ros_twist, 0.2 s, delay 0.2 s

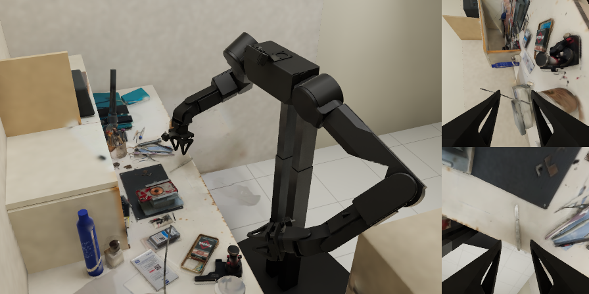R 291 -422 88, 16 8 -98, 25 -97 -4, 49. L 400 293 207, 60 -74 -32, -19 25 -95, 54. Base. Camera 1020 1111 1261, -43 -70 -56, -85 52 0

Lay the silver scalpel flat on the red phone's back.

right_twist: {linear: {x: -0.023, y: -0.005, z: -0.033}, angular: {x: -0.01, y: 0.07, z: 0.03}}
right_gripper: {position: 0.049}
left_twist: {linear: {x: -0.006, y: 0.042, z: 0.006}, angular: {x: 0.01, y: 0.03, z: 0.03}}
left_gripper: {position: 0.054}
cmd_vel: {linear: {x: 0.000, y: 0.000}, angular: {z: 0.00}}
